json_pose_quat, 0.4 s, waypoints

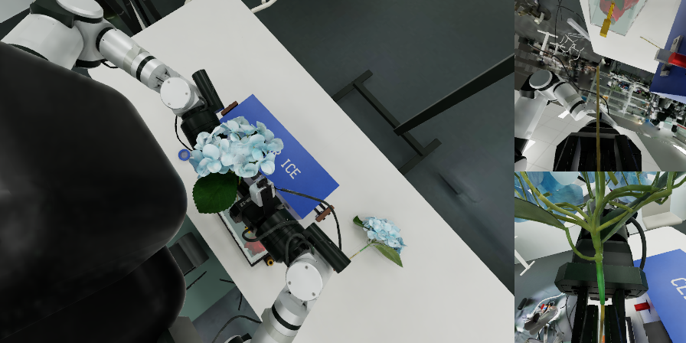R 218 -26 345, -9 97 -23, 96 2 -27, 4. L 208 -21 318, -11 -94 -31, 94 1 -34, 31. Camera 202 -124 894, 12 18 -98, 82 -58 0
{"right": {"position": [0.218, -0.026, 0.345], "rotation": [0.512, -0.604, -0.499, -0.351], "gripper": 0.004}, "left": {"position": [0.208, -0.021, 0.318], "rotation": [0.305, 0.495, 0.641, -0.502], "gripper": 0.031}}

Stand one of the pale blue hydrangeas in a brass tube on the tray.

{"right": {"position": [0.218, -0.025, 0.345], "gripper": 0.000}, "left": {"position": [0.207, -0.036, 0.313], "rotation": [0.304, 0.497, 0.638, -0.503], "gripper": 0.000}}
